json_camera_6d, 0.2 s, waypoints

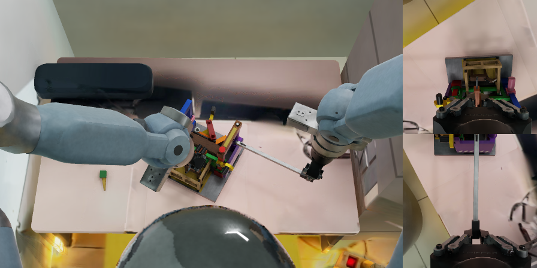R 242 94 1141, -1 44 90, 47 -79 39, 14. L -16 60 1187, 18 16 97, -85 -47 24, 10. Camera 1215, 0 -43 -90
{"right": {"position": [0.242, 0.094, 1.141], "rotation": [-0.881, -0.429, 0.197, 0.472, -0.790, 0.391], "gripper": 0.014}, "left": {"position": [-0.016, 0.060, 1.187], "rotation": [-0.498, 0.866, -0.050, -0.848, -0.473, 0.239], "gripper": 0.010}}

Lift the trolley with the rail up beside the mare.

{"right": {"position": [0.241, 0.094, 1.141], "rotation": [-0.882, -0.428, 0.198, 0.472, -0.791, 0.391], "gripper": 0.000}, "left": {"position": [-0.002, 0.034, 1.183], "rotation": [-0.470, 0.881, -0.054, -0.865, -0.449, 0.223], "gripper": 0.000}}
